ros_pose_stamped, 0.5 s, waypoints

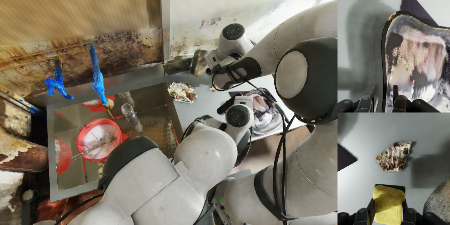R 547 -443 353, 13 -23 -96, 68 73 -9, 41. L 286 -451 322, 13 -49 -86, 24 -83 51, 26. Camera 114 -23 1135, 36 -11 -93, -29 -96 0
right_pose: {position: {x: 0.5469, y: -0.4428, z: 0.3525}, orientation: {x: 0.360, y: 0.923, z: -0.087, w: 0.104}}
right_gripper: {position: 0.0410}
left_pose: {position: {x: 0.2859, y: -0.4515, z: 0.3217}, orientation: {x: 0.955, y: 0.136, z: 0.033, w: 0.260}}
left_gripper: {position: 0.0257}

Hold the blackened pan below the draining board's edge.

right_pose: {position: {x: 0.5490, y: -0.4439, z: 0.3227}, orientation: {x: 0.360, y: 0.923, z: -0.087, w: 0.103}}
right_gripper: {position: 0.0009}
left_pose: {position: {x: 0.2907, y: -0.4623, z: 0.3018}, orientation: {x: 0.953, y: 0.138, z: 0.036, w: 0.266}}
left_gripper: {position: 0.0156}
